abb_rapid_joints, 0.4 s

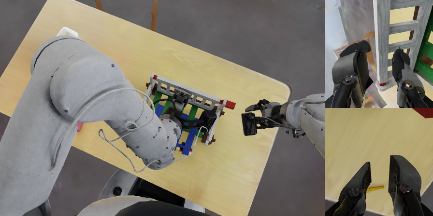R joints 22 -56 -51 -75 -69 -38 -24, 485 -181 127, 2 45 -89, 82 51 28, 21. L joints -32 -95 56 -116 21 54 -48, 436 68 180, 81 0 -59, -59 0 -81, 25. Camera 204 42 920, 22 9 -97, 39 -92 0
T_ROB_R: MoveAbsJ [22.1,-56.2,-51.0,-74.7,-68.8,-38.2,-23.6], vmax, fine, tool0;
T_ROB_R: g_MoveTo 20.9;
T_ROB_L: MoveAbsJ [-32.1,-95.2,56.4,-116.1,20.6,53.7,-48.0], vmax, fine, tool0;
T_ROB_L: g_MoveTo 24.8;

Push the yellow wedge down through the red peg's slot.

T_ROB_R: MoveAbsJ [24.8,-58.5,-61.1,-77.5,-100.7,-15.7,-28.5], vmax, fine, tool0;
T_ROB_R: g_MoveTo 22.0;
T_ROB_L: g_MoveTo 24.6;
